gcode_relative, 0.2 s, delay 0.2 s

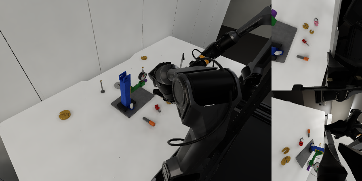R 202 -29 198, 13 90 -41, 3 41 91, 32. L 183 58 164, -6 -46 -89, -91 -34 24, 8. Camera -30 517 686, 50 -52 -69, -72 -69 0

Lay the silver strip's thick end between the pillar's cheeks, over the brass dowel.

T1 G91 G1 X1.5 Y2.9 Z2.2 A-1.3 B0.8 C0.4 S32.3
T2 G91 G1 X0.0 Y0.0 Z0.0 A0.0 B0.0 C0.0 S0.0
